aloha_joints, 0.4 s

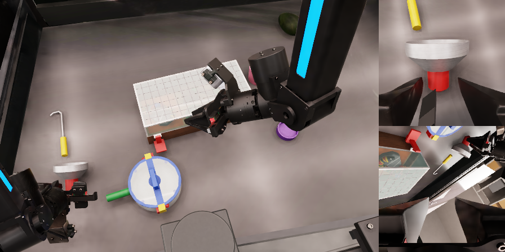R joints 15 140 37 58 -43 0, 317 -41 211, 32 79 -52, -66 58 48, 36. L joints 12 171 42 73 14 -160, 297 274 38, 56 -11 -82, -20 -98 0, 48. Camera 32 38 713, 47 -11 -88, -24 -97 0
[0.211, 2.981, 0.730, 1.275, 0.238, -2.785, 0.57, 0.258, 2.438, 0.647, 1.017, -0.756, 0.005, 0.43]

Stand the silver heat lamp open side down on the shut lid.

[0.199, 3.038, 0.812, 1.261, 0.214, -2.808, 0.07, 0.257, 2.438, 0.647, 1.019, -0.756, 0.005, 0.43]
